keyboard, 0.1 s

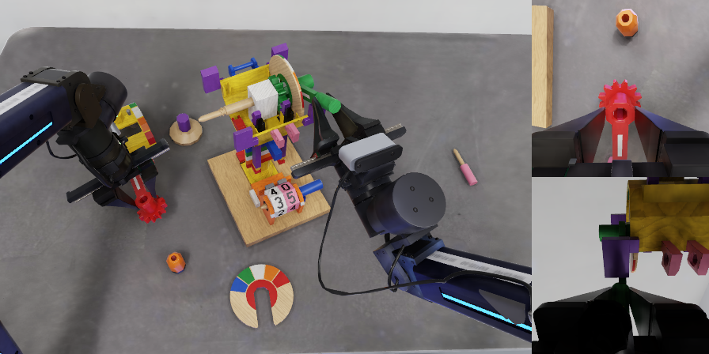R 89 420 367, -42 -23 88, -90 -1 -43, 18. L -197 616 317, 26 96 -11, -84 17 -51, 30. Camera 700, 2 86 51, 100 -2 0

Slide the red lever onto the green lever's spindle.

R> x18 L> d3 r2 w4 i3 e2 l2 x30
